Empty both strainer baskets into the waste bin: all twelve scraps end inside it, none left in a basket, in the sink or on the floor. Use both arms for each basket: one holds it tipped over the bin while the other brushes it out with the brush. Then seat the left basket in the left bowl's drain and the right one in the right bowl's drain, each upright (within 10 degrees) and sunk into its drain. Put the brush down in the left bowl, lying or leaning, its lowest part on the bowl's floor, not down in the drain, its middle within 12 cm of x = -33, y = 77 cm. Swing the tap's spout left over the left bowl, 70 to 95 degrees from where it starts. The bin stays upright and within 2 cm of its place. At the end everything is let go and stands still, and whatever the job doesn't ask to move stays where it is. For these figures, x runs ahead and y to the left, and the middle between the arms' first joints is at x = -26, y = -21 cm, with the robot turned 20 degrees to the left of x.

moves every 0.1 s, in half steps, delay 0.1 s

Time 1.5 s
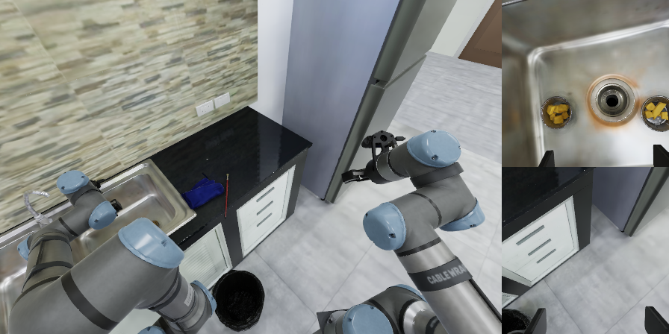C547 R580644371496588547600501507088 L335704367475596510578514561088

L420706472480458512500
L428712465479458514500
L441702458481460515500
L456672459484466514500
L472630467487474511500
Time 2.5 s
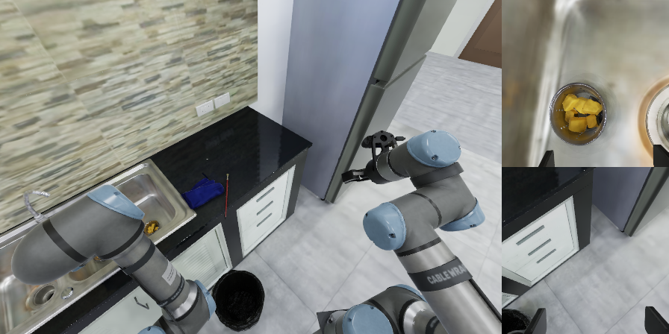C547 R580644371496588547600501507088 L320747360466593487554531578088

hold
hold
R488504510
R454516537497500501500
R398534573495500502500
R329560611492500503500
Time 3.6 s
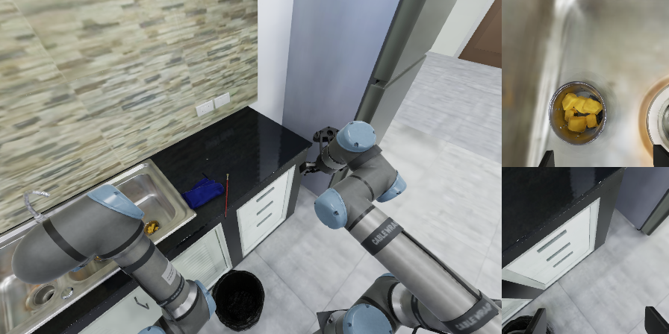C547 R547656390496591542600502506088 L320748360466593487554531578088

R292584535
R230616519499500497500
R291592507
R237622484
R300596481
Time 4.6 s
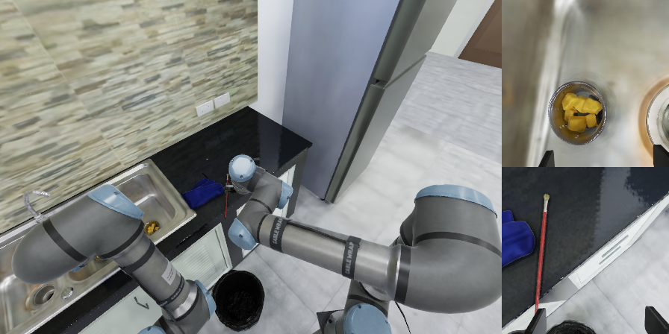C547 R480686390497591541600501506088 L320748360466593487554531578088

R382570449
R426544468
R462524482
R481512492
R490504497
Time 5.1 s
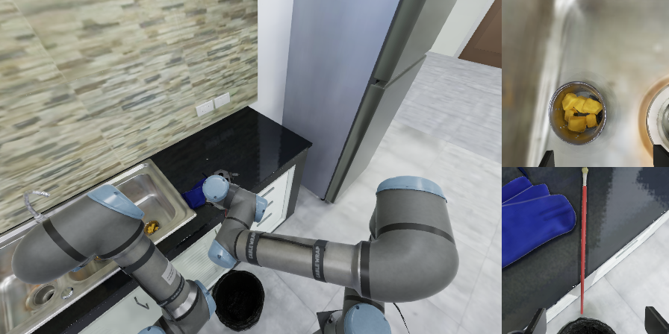C547 R464696383497591541600500507088 L320748360466593487554531578088

R496502500
hold
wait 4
L500500500500502500500
L499502497499506497500
L497502496498510495500
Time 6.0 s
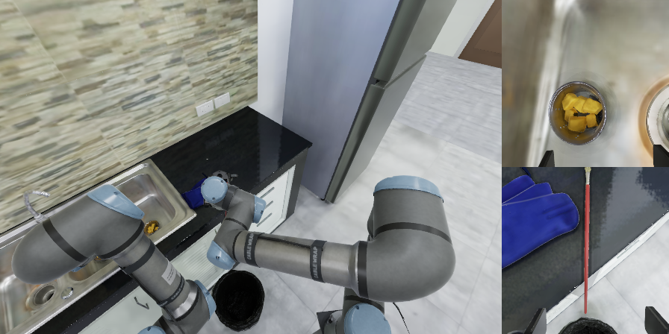C547 R463697383497591541600500507088 L320748360466593487554531578088

L497504492497516492500
L499506488497524489500
L498506486498530487500
L498508483496538486500
L499508481497544485500
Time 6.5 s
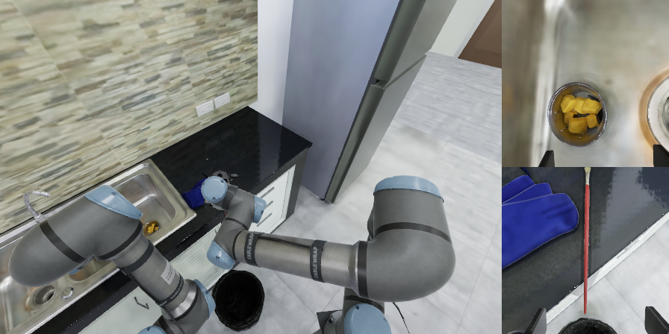C547 R463697383497591541600500507088 L320749358468594489563529572088

L497508480498550483500
L498508478498554483500
L497506476500558482500
L497506476500564482500
L497504476502566483500
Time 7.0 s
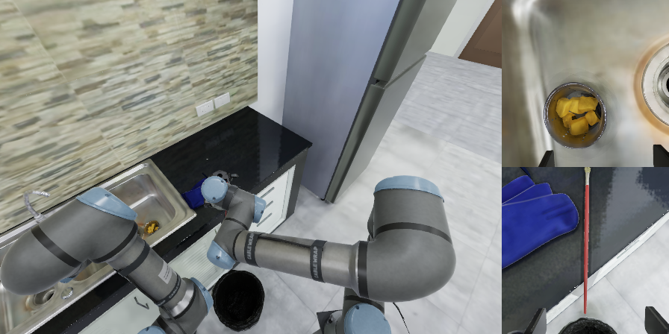C547 R463697383497591542600500507088 L319750356475597495581524553088

L497502476503570486500
L497500476507572488500
L497500476507574490500
L496498478508574493500
L495496479509574496500
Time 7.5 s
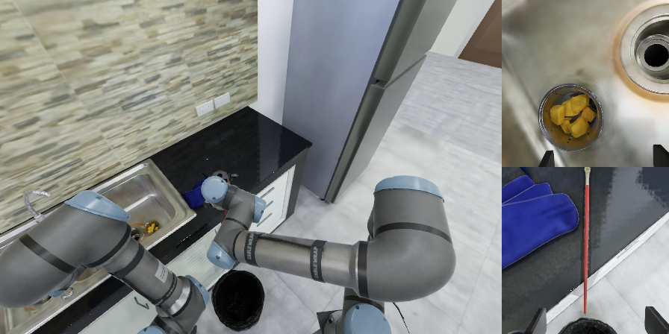C547 R463697383497591541600500507088 L318750352482598505597517520088

L497494480511574497500
L496492482512572499500
L496490482512570502500
L496488482513566505500
L497488485512562507500
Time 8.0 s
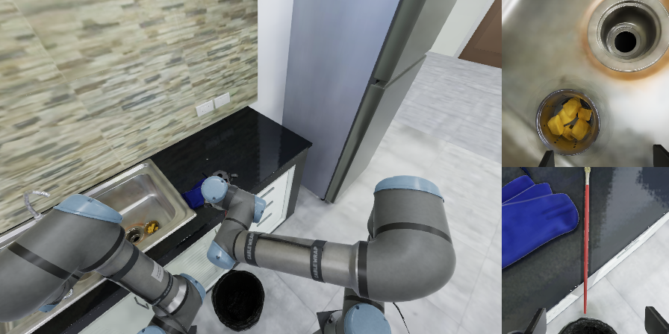C547 R463697383497591541600500507088 L318749349487598517597515483088

L496488486514558507500
L496488486511554508500
L497488489511548508500
L497490489511542508500
L497490492510534507500
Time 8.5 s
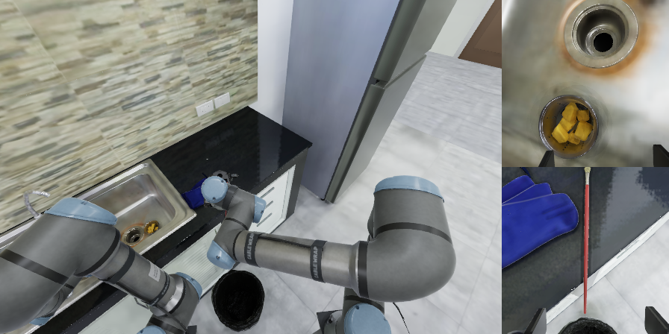C547 R463697383497591541600500507088 L317747347490596526588521456088

L497492492508528506500
L498494495504520505500
L499498497503512504500
L501500498502506501500
hold
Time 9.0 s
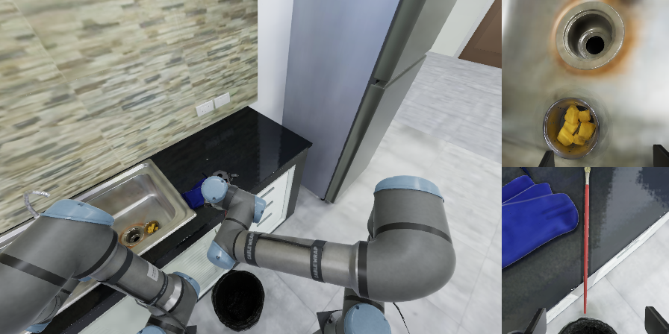C547 R463697383497591541600500507088 L316746346491595531580525446088

hold
hold
hold
hold
hold
R498506508503500499460 L499510506500496500460
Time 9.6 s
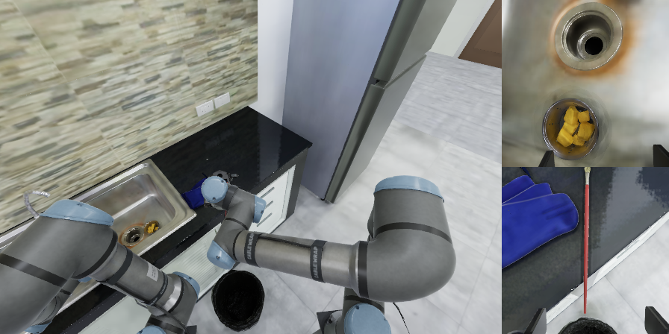C547 R463697383497591541600500507088 L316746346491594532580526445088

R496514516503500499460 L499518511500492500460
R494520524503502499460 L499518511500492500460
R494526529 L500516509
R494528533500502500460 L500512504500498500460
R493528535500502500460 L501508503500498500460
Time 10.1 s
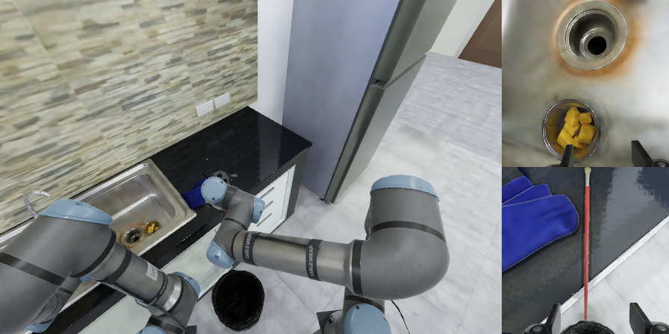C547 R462699385497591542600500506058 L316747347490594532581526448052

R492528537500502500466 L499504502499500502469
R492528537500502500468 L500502500500500500469
R492528537500502500471 L500502500500500500484
R492528537500500500481
R492528537500500500495 L499510506500496500500
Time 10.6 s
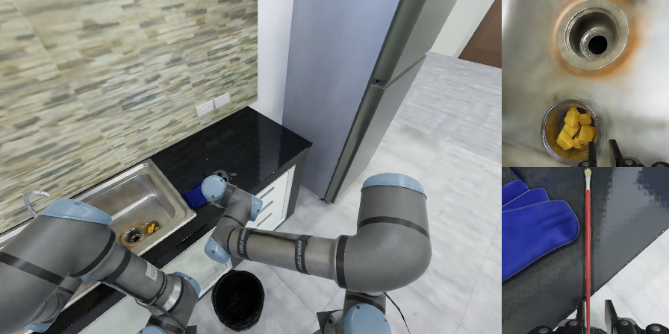C547 R461703390498591542600500505019 L316748347490594531581526448016

R491528534 L499518511500492500500
R491530534 L496526516500490500500
R492532532 L497532519500486500500
R495534531 L494536520500488500500
R496536529 L494538520500488500500
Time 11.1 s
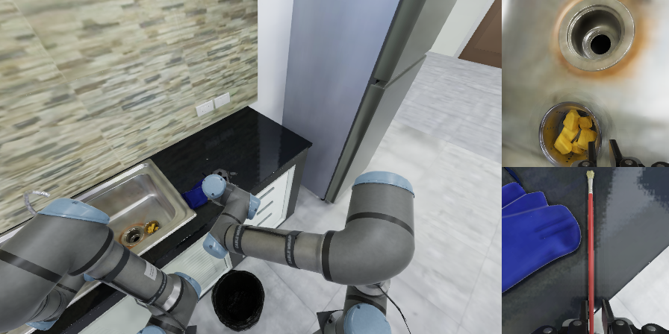C547 R460708395498591542600500505016 L316751349489594531583526451016

R496528520 L494530515500492500500
R497528519 L495528513
R498528517 L494526511
R499528515 L494524511
R500524513 L495522509
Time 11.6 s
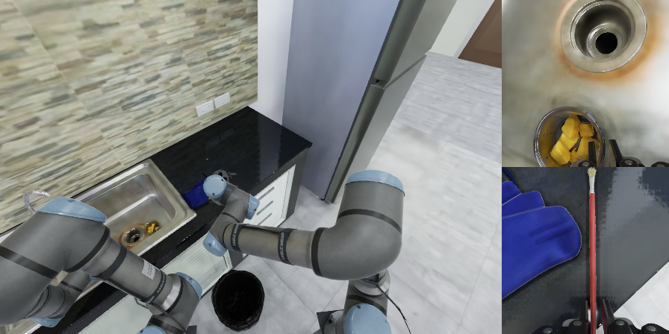C547 R460712398498591542600500505016 L316756351488594530585526455016

R499522511 L495520509
R500520509 L495518506
R501520507 L495516506
R499516506 L495512506
R500514504 L495510504
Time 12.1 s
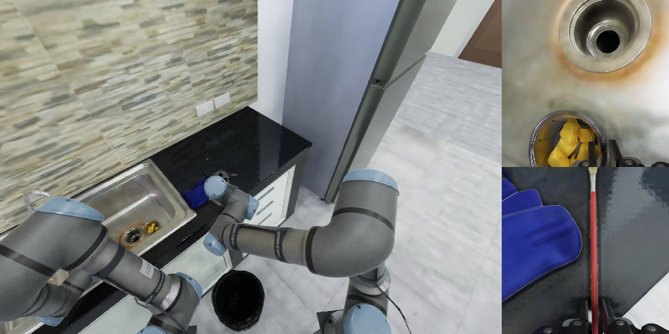C547 R460715400498591542600500505016 L315760352488594530586526455016

R500510504 L496506503
R501508503 L496504503
R501506503500502500485 L497502501499500502484
R502504501500502500485 L497500501499500502484
R502504501500502500485 L497500501500500500484
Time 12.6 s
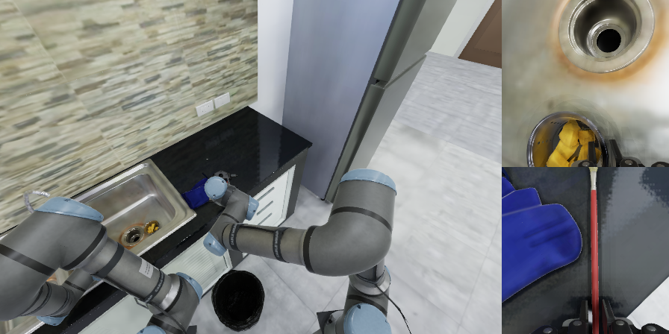C547 R459717401498591542600500505016 L315761353488594530585526455016

hold
R502502501500500500491 L499500502500500500495
L499500502500500500495
R500490500 L500488500500500500495
R500478500 L500478500
R500476500 L500476500
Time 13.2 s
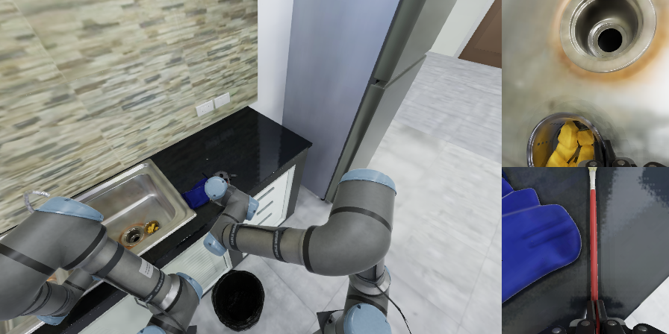C547 R460717401498590543600500504005 L315761353488595530585526455006

R500464500 L500466500
R497454501 L499460502
R497462501 L500466500
R497470501 L499474502
R497478501 L498482499
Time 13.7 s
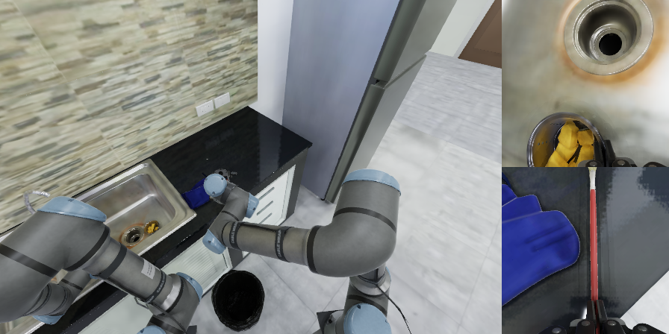C547 R460713401499591542600499505005 L315757353488595530586525455006

R497486501 L497490501
R498488499 L498494499
R498492499 L497494501
R498494499 L498496499
hold
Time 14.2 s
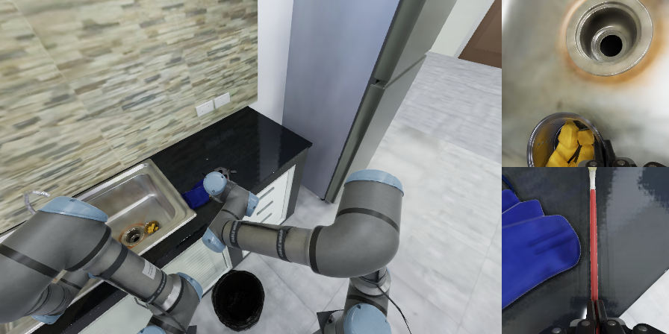C547 R460711401498591542600500505005 L315755353488595530585526455006

hold
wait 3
R509500500498498499496
R536492501496494495496
R576482502492486489496
R624472500486476484496
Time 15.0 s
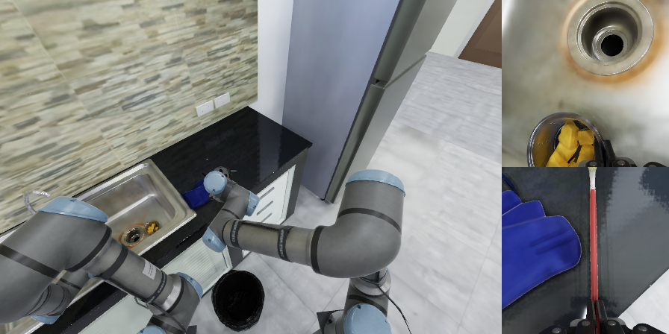C547 R461710401498591542600500506005 L314755353487594530585526455006

R670462494482468479496
R705456484478460477496
R730454472476454476496
R742456456474450477496
R741462441472448481496
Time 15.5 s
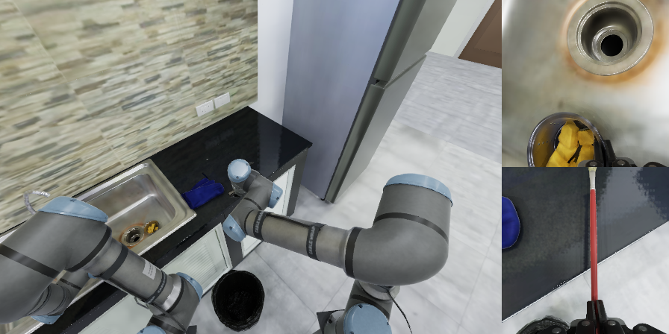C547 R486704400501594533597491523005 L314755353487594530585526455006

R728468432473450483496
R703476428474454489496
R669482433480462492496
R624488445485472494496
R581494461490482497496
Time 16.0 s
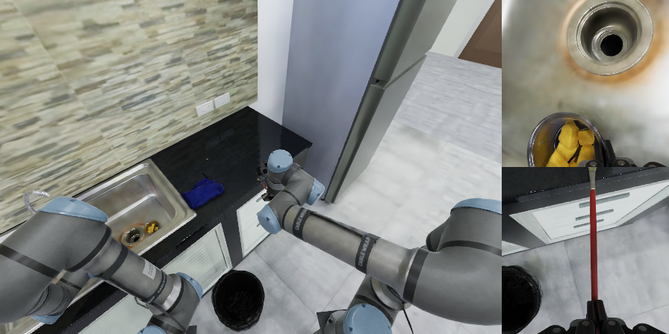C547 R518699390502598521587488548005 L315755353487594530585526455006

R548498478494490499496
R525500486496494498496
R513502493
R506502497
R505502498
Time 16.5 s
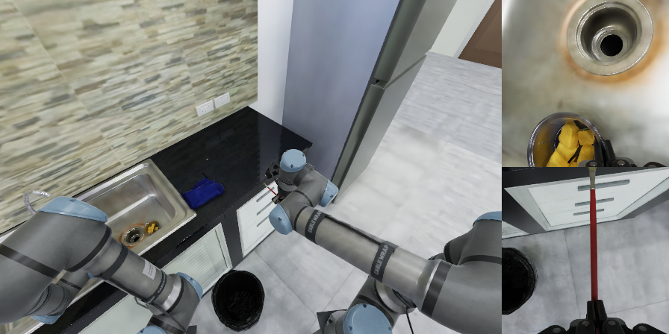C547 R525698387502598518584489554005 L315755353487594530585526455006

R504502500
hold
hold
hold
hold
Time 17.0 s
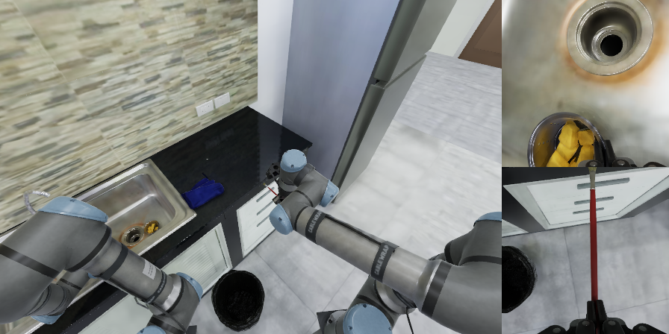C547 R526699387502598517583488554005 L315755353487595530585526455006

R498504499
R496518498494496499496
R494538495484490496496
R490566493474482493496
R489592487463474489496
R489618483452466488496
R489642474440462489496
R491664466429458492496
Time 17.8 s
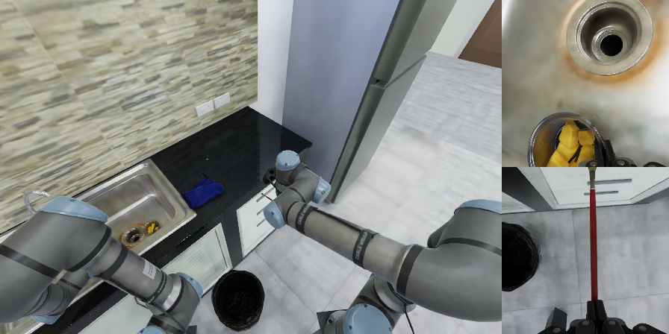C547 R525709385506600503577494563005 L315755353487595530585526455006

R494680456421456499496
R498694444414456505496
R502702436408458512496
R505708426403460521496
R507708418400466531496
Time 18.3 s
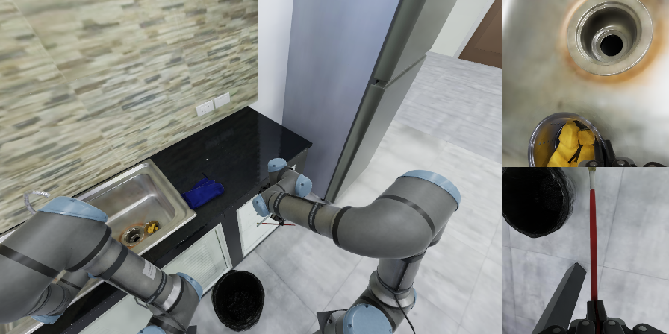C547 R525737378510593464560523576005 L315755353487595530585526455006

R509708410400474540496
R510704404401484547496
R510700399405494552496
R511692397409504556496
R511686397416514557496
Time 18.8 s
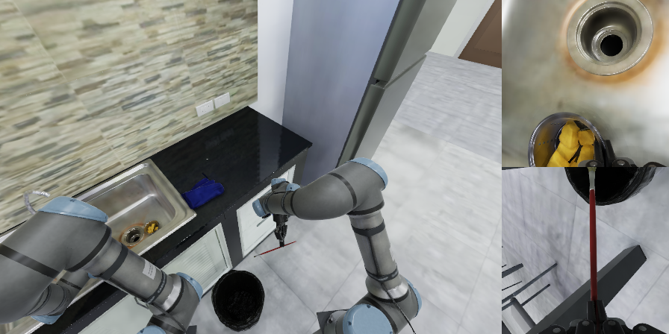C547 R526768364502564423541570559005 L315755353487595530585526455006

R511676397424522559496
R509668401432528557496
R510656404440534554496
R509646410449536550496
R508632416457538543496
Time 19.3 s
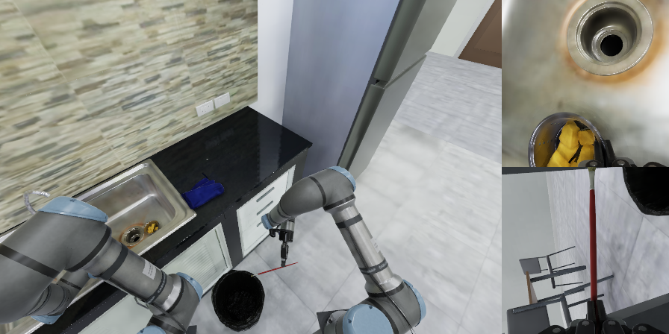C547 R528794349479526406520595522005 L315755353487595530585526455006

R508616425465536536496
R508598434473534529496
R506580446479528523496
R504558462487520516496
R502538474492514511496
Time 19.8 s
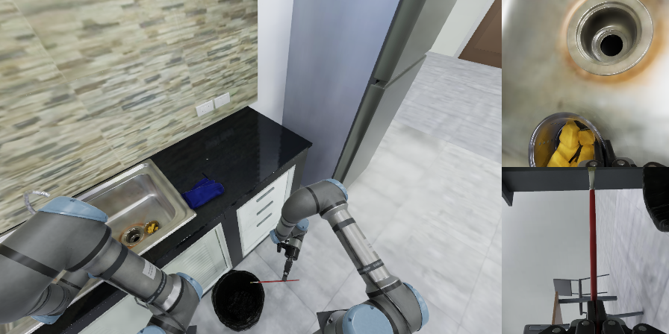C547 R529810338460504409504600502005 L315755353487595530585526455006

R501522485495508506496
R499512493
R499506497
hold
hold
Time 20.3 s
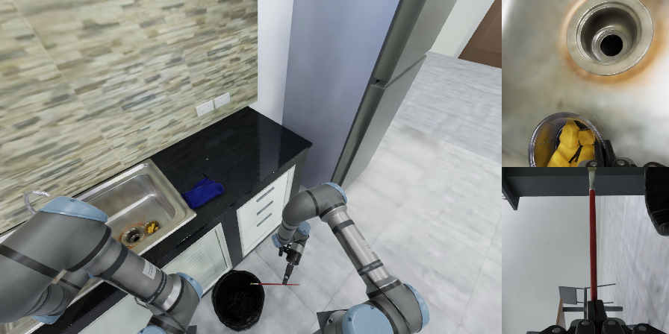C547 R530814336456499410500600499005 L315755353487595530585526455006

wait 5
L507492508500502500495
L528472524501510503495
L563440551500524504495
L608402577500540509495
L662368601501556512495
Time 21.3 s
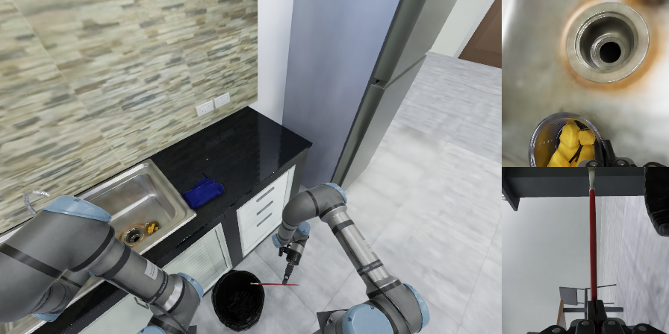C547 R529814336455499411500600499005 L317752355488594531583527451006

L716336613502570514495
L682366589502558513495
L723352583504568514495
L668394554503550511495
L719374547504562514495
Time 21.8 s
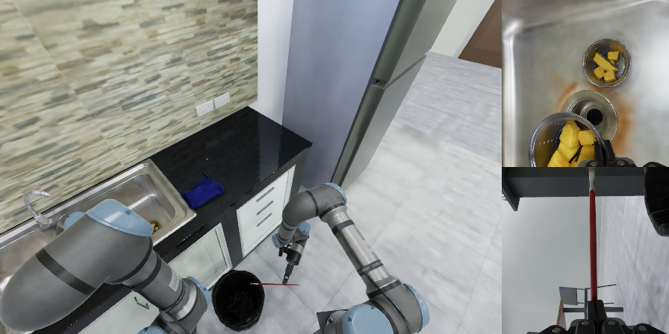C547 R529814336455499411500600499005 L344731370492593535562532429006

L770358533505576516495
L729384521504564514495
L774372499506576514495
L704410490503556511495
L746400466507568513495
